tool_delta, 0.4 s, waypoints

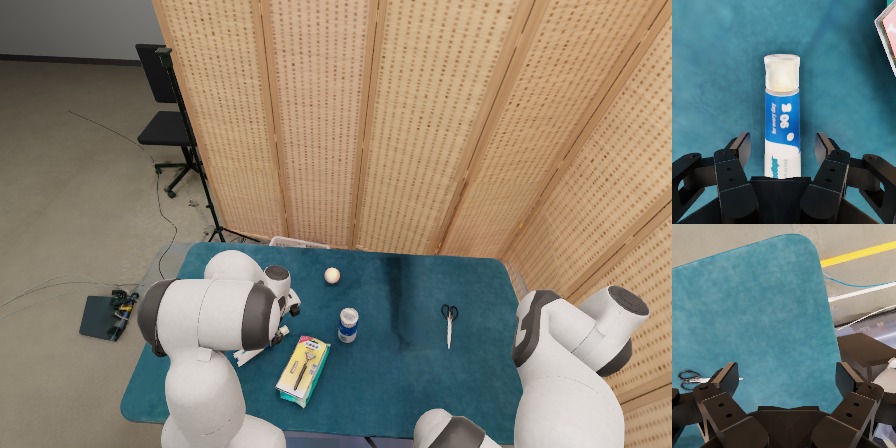R 567 850 319, 0 100 0, -30 0 -95, 85. L -196 1105 505, -17 98 -12, 56 -1 -83, 58. Camera 1154, 3 73 69, 100 -4 0

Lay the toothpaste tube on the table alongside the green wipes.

R500500500500500500499 L501499524501500500500
